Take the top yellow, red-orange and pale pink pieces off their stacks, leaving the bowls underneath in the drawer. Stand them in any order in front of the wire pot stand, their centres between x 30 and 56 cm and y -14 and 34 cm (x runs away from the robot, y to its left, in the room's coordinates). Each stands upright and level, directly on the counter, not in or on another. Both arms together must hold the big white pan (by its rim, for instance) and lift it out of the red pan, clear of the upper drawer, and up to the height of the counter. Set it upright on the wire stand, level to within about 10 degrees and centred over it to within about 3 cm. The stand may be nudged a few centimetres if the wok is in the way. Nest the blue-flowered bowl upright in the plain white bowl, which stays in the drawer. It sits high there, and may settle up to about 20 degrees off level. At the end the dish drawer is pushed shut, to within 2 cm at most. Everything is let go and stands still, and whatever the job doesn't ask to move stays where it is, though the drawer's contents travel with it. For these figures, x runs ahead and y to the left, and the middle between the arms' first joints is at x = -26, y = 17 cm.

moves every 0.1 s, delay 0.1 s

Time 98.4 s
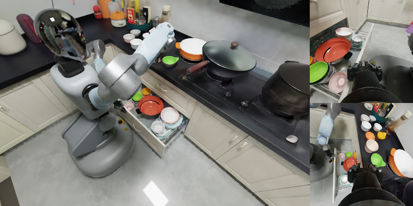C553 R505645447498584554579468553034e473573324 L434768423560573468454499411013e377655518

L538496548505493496500e502481503
L545496556506490494500e503482502
L548496561507488493505
L538498551506491495505
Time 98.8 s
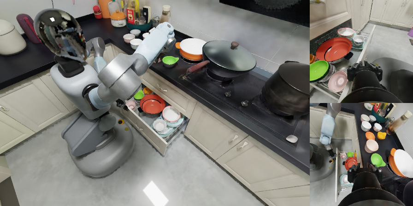C553 R505645447498584554579468553034e473573324 L442767431563572471460499408011e377652519

L535497549505490495505
L535496548504489495500
L530496541504490496500
L532496545504489495500
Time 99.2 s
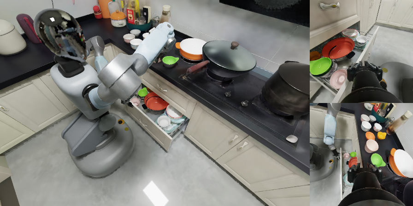C553 R505645447498584554579468553034e473573324 L450767441567571478468501405012e376650519

L536495550504488495500e502494500
L538494553504487495500e503493500
L541493558506487494500
L543493561506486494500
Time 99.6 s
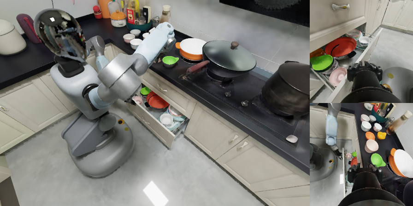C553 R505645447498584554579468553034e473573324 L458766448570569484477500403012e377650519

L541492560505486494500
L540492559505486494500
L539491558504486494500
L536492554504487494500
